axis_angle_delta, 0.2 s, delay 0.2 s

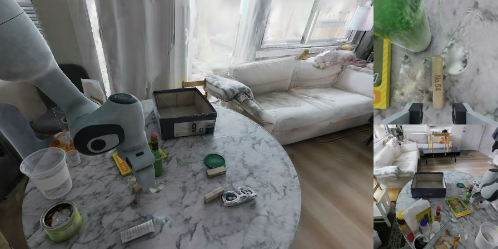R 486 -146 69, 0 0 -100, -33 -94 0, 29. Camera 216 -516 568, 69 46 -56, 57 -82 3

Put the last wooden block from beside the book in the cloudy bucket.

position: 0.0 -0.1 -1.3; rotation: 0.33 0.37 0.87 0.9; gripper: 3.4
